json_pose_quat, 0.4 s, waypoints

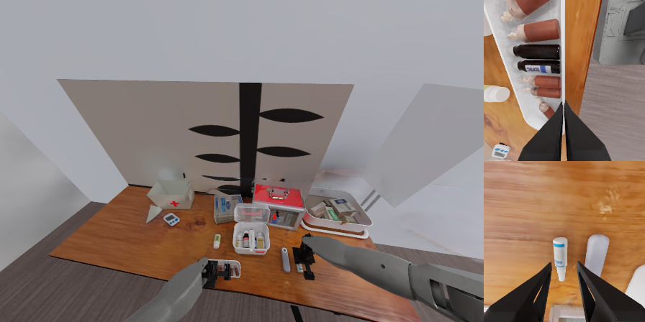R 450 -270 57, -3 0 -100, 8 100 0, 42. L 381 215 61, 14 -1 -99, -99 4 -14, 2. Base. Camera 151 59 975, 81 0 -58, 1 -100 0
{"right": {"position": [0.450, -0.270, 0.057], "rotation": [0.017, -0.041, -0.999, -0.001], "gripper": 0.042}, "left": {"position": [0.381, 0.215, 0.061], "rotation": [0.047, -0.692, 0.719, -0.054], "gripper": 0.002}, "base": [0.000, 0.000, 0.000]}

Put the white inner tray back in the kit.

{"right": {"position": [0.426, -0.282, 0.110], "rotation": [0.015, -0.042, -0.999, 0.006], "gripper": 0.058}, "left": {"position": [0.380, 0.216, 0.134], "rotation": [0.054, -0.692, 0.718, -0.058], "gripper": 0.000}}
